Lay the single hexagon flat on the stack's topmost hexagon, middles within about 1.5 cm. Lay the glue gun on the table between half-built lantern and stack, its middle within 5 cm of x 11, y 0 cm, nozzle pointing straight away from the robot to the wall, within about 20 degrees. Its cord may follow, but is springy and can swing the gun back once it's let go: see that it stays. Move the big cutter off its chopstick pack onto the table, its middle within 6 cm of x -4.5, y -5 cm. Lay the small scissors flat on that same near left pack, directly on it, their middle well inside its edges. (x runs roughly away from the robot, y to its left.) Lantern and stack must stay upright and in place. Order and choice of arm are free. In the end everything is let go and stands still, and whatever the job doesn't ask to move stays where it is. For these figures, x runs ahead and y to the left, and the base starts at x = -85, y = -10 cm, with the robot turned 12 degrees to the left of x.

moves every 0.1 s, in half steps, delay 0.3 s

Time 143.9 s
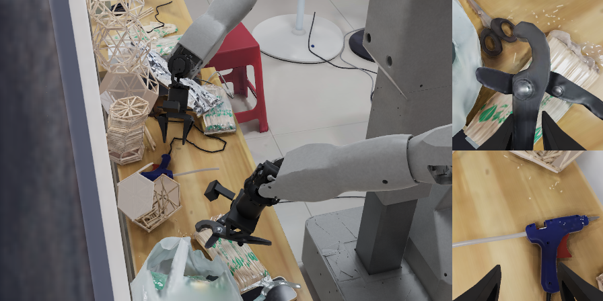C539 R460777601491577437401500514051e533689711 L499774513460591513531500595026e612680469 E500557

R512492526500506500500 L501498525
R524484550500512500500 L500500552
R533482571501516498500 L503502573
R525482582501518498500 L505506588
R526478578500518500500 L505506586
R519484551500510500500 L502502559
R524484548500510500500 L503502557
R524478554500514500500 L501500563
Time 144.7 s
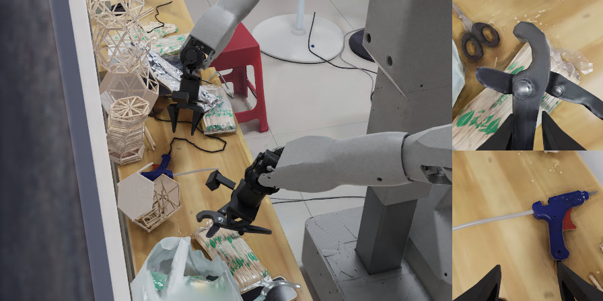C539 R467774614484577438403500526051e539687723 L500775526459591512529501596026e610683472 E500557

R534474563498514499500e551482562 L504502576e472510519
R518486557500512500500e539488546 L506504562e475502514
R521494560501512498500 L497496563
R534488559501514498500 L493492564
R537478562500516500500 L494496573
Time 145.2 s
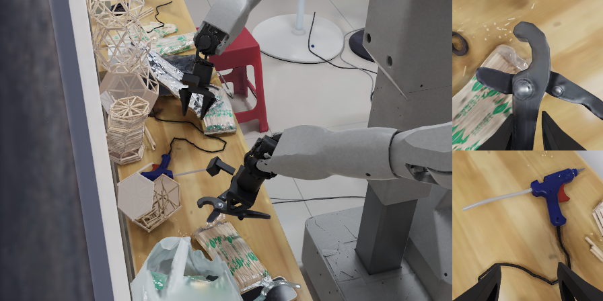C539 R473769627477577440407499536051e548683736 L501777540461591512530500595026e605687476 E500557

R519484553500512500500 L501500563
R516482554500512500500 L507504566
R520476557499514502500 L502502567
R533474561498514501500 L500502575
R521484553500512500500 L502500561
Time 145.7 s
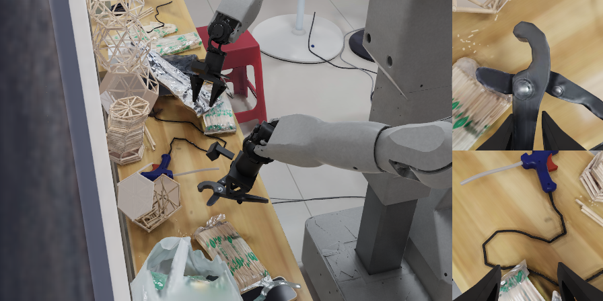C539 R480767641470577444412500547051e558676747 L499777554460591512530501595026e599691482 E500557

R514486545500510500500 L502500567
R510480538499510502500 L501500571e471514531
R517478536498508499500 L501502579e467516539
R512486526 L502500590
R498490514 L500496591
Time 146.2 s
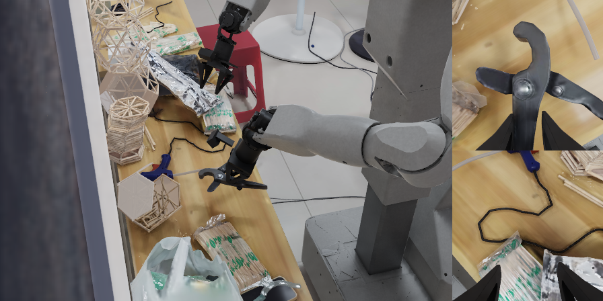C539 R486765652466577447416501555051e565670754 L499778568460591511529502596026e593696489 E500557

R493492502 L501500585
R495492495 L501508581
R497492495 L500512575
R497492495 L501512565
R497492497 L502508552
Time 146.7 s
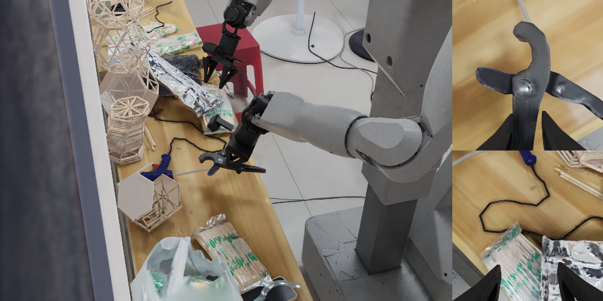C539 R487764656465578448417501556051e567667757 L499779585460591512530501595026e587700497 E500557

R499494498 L503504534
R498496499 L501508525
L501512521
R501496498 L502514521
R501496498 L504510522
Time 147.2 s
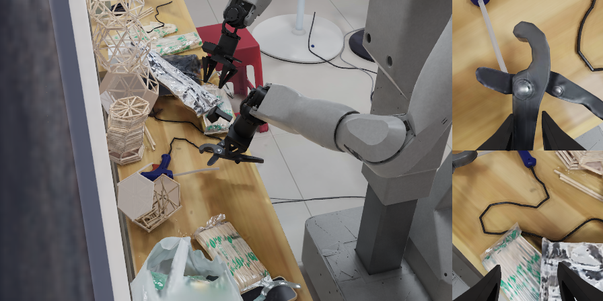C539 R487763656465577447417501556051e567667756 L499781595460591513530500595026e584704505 E500557

L502508521
L499508518
L499508518
L502506517
L505502514
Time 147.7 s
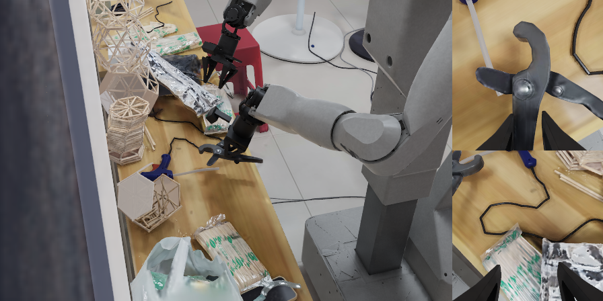C539 R487763656465577447417501556051e567667756 L498783598460591512530500595026e582706508 E500557

L504500507
L503500505
L503500505
L503500505
L503500505
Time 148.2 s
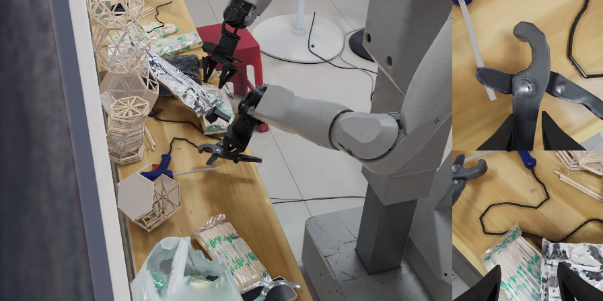C539 R487763656465577447417501556051e567667756 L498784600460591512530500595026e582707509 E500557

L503498505
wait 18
L502506509500502500490
L501516519
L503528519
L506530516
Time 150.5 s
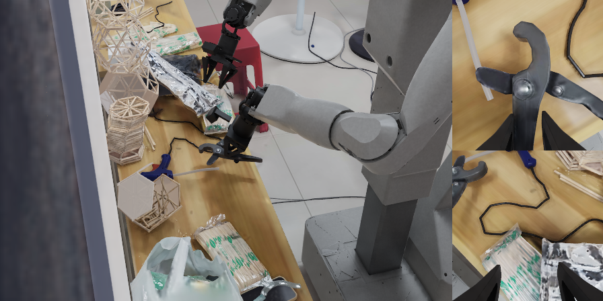C539 R487763656465577447417501556051e567667756 L498785601460591512530501595026e582707510 E500557

L504520507
L500516500
L496514499
L498516499e510510509
L502516501e512512509
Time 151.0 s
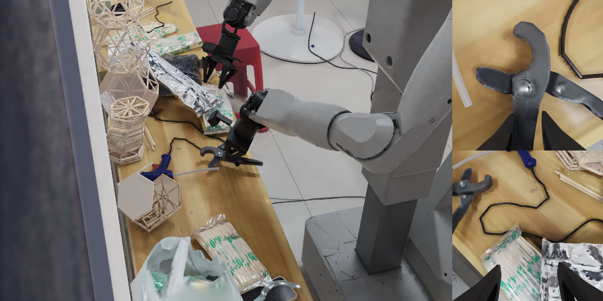C539 R487763656465577447417501556051e567667756 L499791604460591513531500595026e582710513 E500557

L504516501
L508518500
L501510498
L501504498
hold
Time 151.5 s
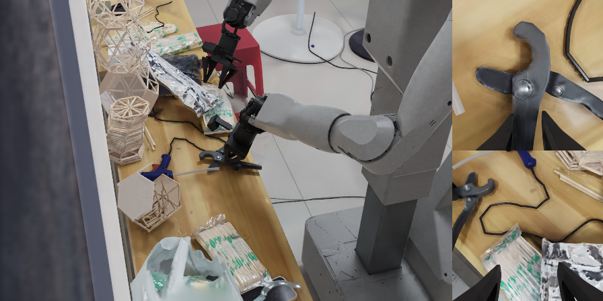C539 R487763656465577447417501556051e567667756 L498795604460591513531500595026e583711515 E500557

hold
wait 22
L500498500498502499523
L500498500498502499523
L498494501500500500520
L498496499
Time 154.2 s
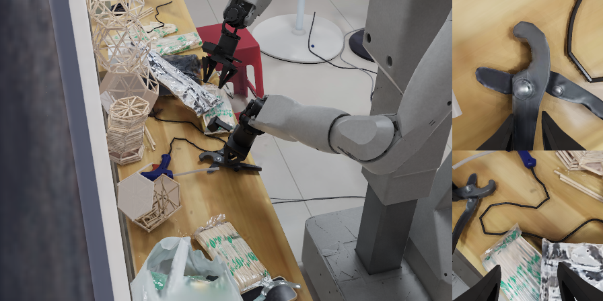C539 R487763656465577447417501556051e567667756 L498795604460591513531500595027e583712515 E500557

hold
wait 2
L502476499
L505458497
L512434495
L512420485
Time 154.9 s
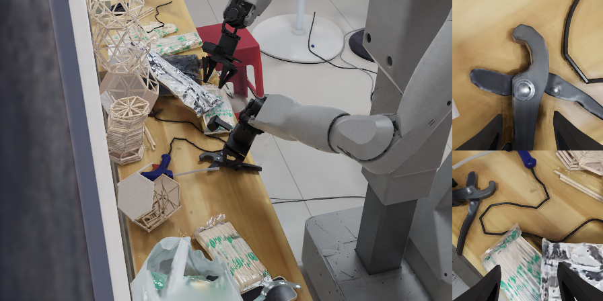C539 R487763656465577447417501556051e567667756 L498795604459590512531501595047e583711514 E500557

L512430478
L514446481
L509472488
L505490491
L501498496
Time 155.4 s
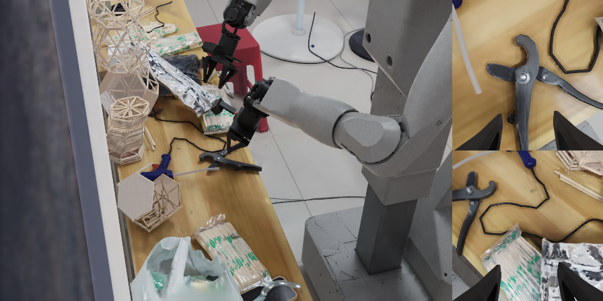C539 R487763656465577447417501556051e567667756 L501778604459590514531500595047e584708510 E500557

hold
hold
L503498497
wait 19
L494498478499492502500
L490498454499482502500
L487498432499474504500
L490502425499470504500
L493502436501474502500
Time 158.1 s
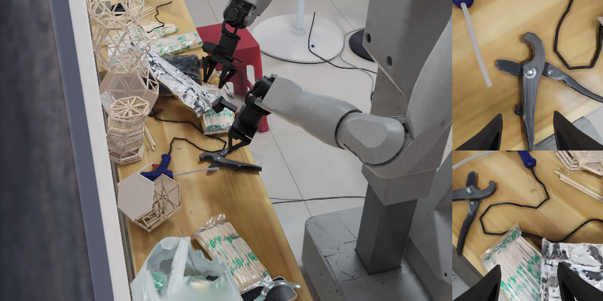C539 R487763656465577447417501556051e567667756 L501777599458590511527501596047e586708506 E500557

L494502438501476502500
L489500433501472504500
L490500437499474504500
L493502436499474502500
L491502433501474502500e468434458
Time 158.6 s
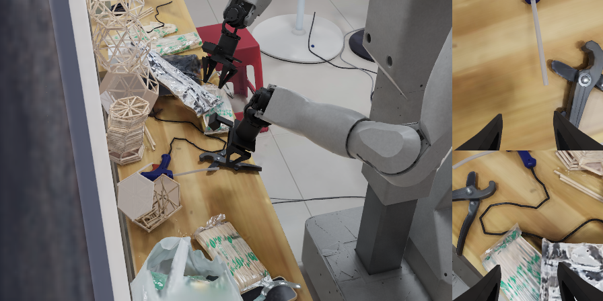C539 R487763656465577447417501556051e567667756 L497778580454589498500502600047e590706500 E500557

L478488430498474506500
L461474415497470510500e459420460
L460474412497468510500
L467480425498474508500
L472484428498476508500
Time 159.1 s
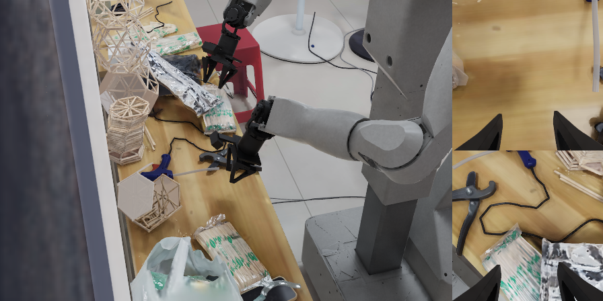C539 R487763656465577447417501556051e567667756 L498780568455589491481501598047e588698494 E500557

L484496429498472506500
L488498437499474504500e483458487
L473484432498476506500
L470482429498474508500
L481492435498474506500
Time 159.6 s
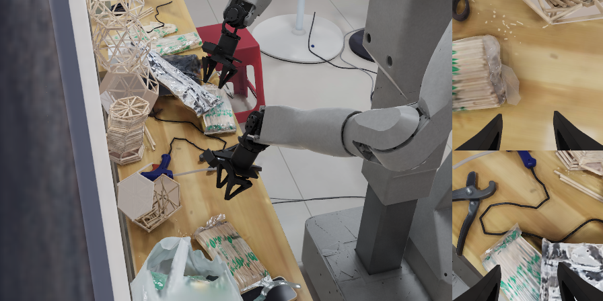C539 R487763656465577447417501556051e567667756 L495781550456587478458502591047e584687488 E500557

L479500434499476504500
L472504434499476504500
L480506451499482504500
L474514458499484502500
L470524459500484500500
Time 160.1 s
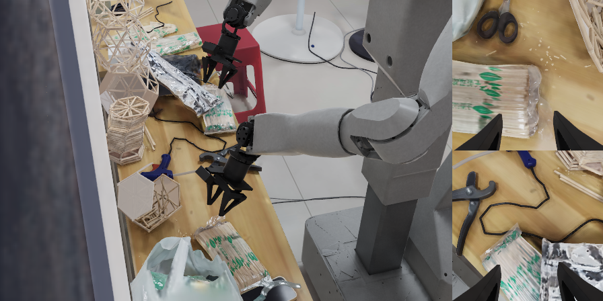C539 R487763656465577447417501556051e567667756 L488780533458585468440500580047e582682487 E500557

L475518470499488502500e505532518
L474516489501494502500e511542522
L482528491500496500500
L487536488501496498500
L484524491501496498500e506536524
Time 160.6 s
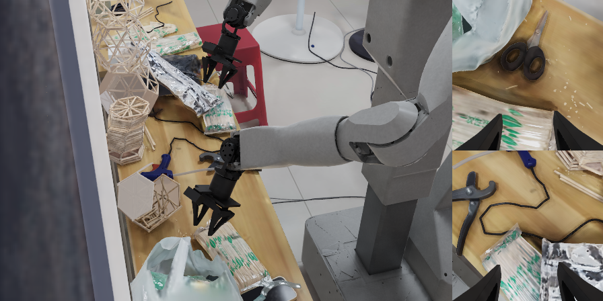C539 R487763656465577447417501556051e567667756 L480781523460584463430498572047e582686489 E500557

L486508498e511534522
L492512500
L500520500501498498500
L494514498
L487508501
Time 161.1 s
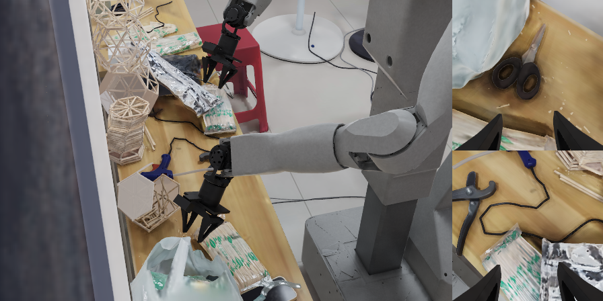C539 R487763656465577447417501556051e567667756 L477786519462584461428499569047e583693494 E500557

L486506498
L488504499500498500500
L491502504e501510513
L494498507e502508509
L500500506
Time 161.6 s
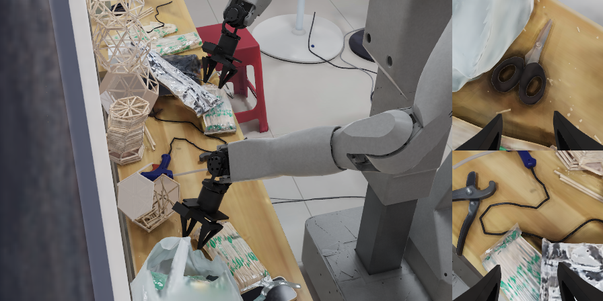C539 R487763656465577447417501556051e567667756 L475790517464584460427500568047e582695496 E500557

L503502503
L503500503
L501500504
hold
hold
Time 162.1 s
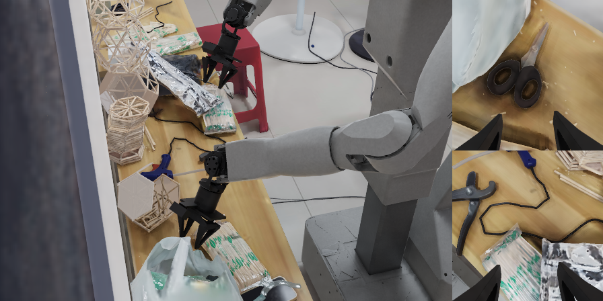C539 R487763656465577447417501556051e567667756 L474789518463584461426499568047e582696497 E500557

hold
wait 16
L497504497
L495510495
L495512496
L494510498502498501500
